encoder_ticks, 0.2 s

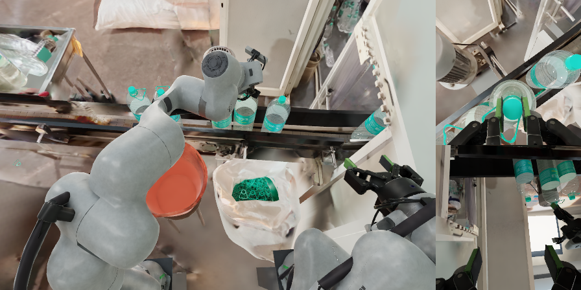R joints -49 -96 -2 -161 41 104 135, 245 -358 536, 84 3 -54, -2 100 2, 87. L joints -23 12 -12 -104 -4 149 13, 613 -126 379, 42 -38 -82, -68 -73 -1, 28. Camera 24 25 1115, 45 -3 -89, -6 -100 0
1493,950,2023,212,2512,3235,3584,87,1786,2180,1910,868,1998,3738,2192,28

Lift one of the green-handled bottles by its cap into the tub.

1493,950,2023,212,2512,3235,3584,87,1786,2176,1909,867,1997,3734,2195,0
